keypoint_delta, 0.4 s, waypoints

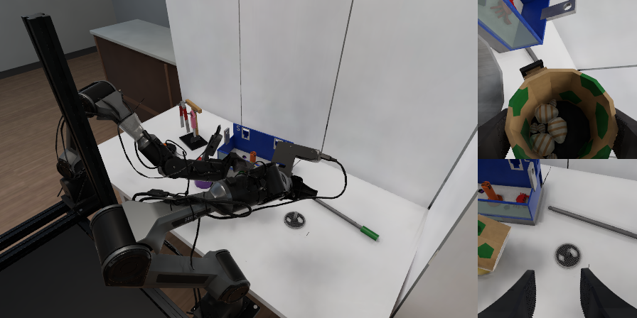R 114 514 537, 29 67 69, 92 1 -39, 38. L 18 602 671, 90 35 27, 39 -91 -13, 78. Camera 764, 0 63 78, 100 0 0

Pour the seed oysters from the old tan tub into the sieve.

R500500500496500502504500499 L500502501465534559515461501
